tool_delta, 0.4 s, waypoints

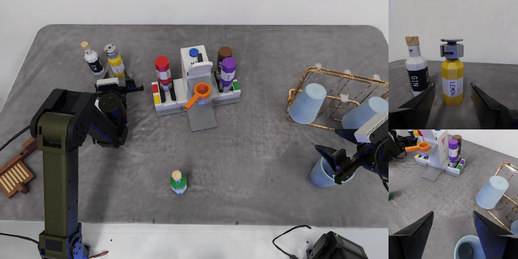R 291 504 228, -45 62 65, 82 0 57, 58. L -272 669 559, -16 -1 99, 99 -1 16, 54. Camera 726, -1 89 46, 100 1 0

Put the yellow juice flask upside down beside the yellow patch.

R500500500500500500501 L491498547500499500499
